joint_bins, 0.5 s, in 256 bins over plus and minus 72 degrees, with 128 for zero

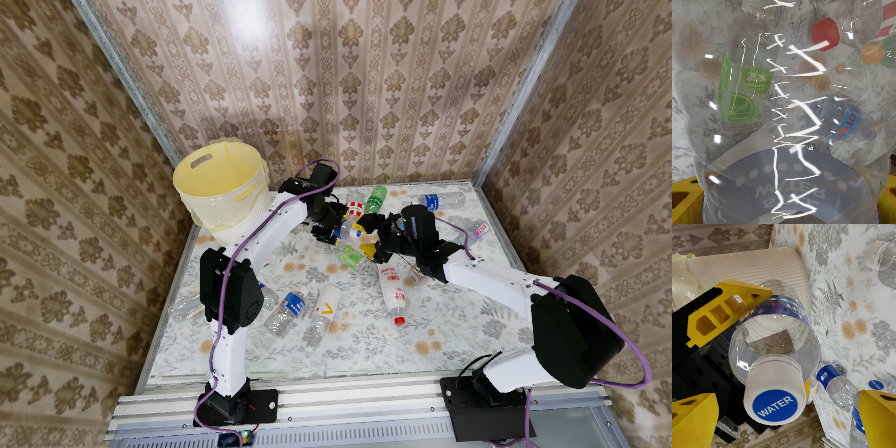R joints 28 88 53 9 -26 86, 361 -32 210, 51 77 -38, -31 -24 -92, 72. L joints -30 119 115 -62 12 -94, 409 25 182, 23 -38 -90, 83 -40 38, 60. Camera -78 39 823, 62 -1 -78, -5 -100 -3

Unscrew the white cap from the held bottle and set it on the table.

129 130 129 128 128 128 123 128 128 127 129 128 128 50
